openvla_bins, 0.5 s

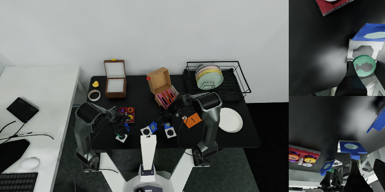R 99 166 1041, -50 64 59, 46 77 -44, 29. L -160 246 1053, -6 61 79, 90 38 -22, 38. Camera 1078, -1 -51 -86

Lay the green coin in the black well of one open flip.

128 128 128 128 128 128 77 132 137 135 128 129 129 84
